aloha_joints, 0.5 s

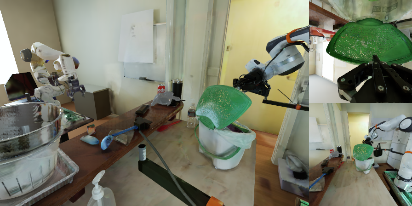R joints -37 1 -19 -110 60 73 -122, 444 -221 386, 44 83 -35, -89 46 -2, 0. Camera 259 590 580, 61 -72 -34, -76 -65 0
[-0.651, 0.012, -0.332, -1.913, 1.052, 1.268, -2.126, 0.00]

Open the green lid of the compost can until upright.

[-0.595, -0.112, -0.268, -1.987, 1.104, 1.363, -1.993, 0.00]
